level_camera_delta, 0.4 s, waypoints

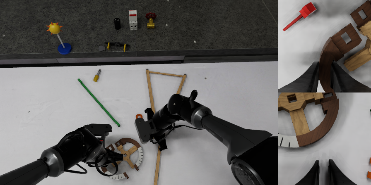R 23 696 195, -46 88 -12, -33 -5 94, 9. L -125 672 106, 0 100 2, 100 0 -3, 14. Camera 710, 0 88 48, 100 0 0

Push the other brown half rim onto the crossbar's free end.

R493498485495497502499 L500500500500500500486
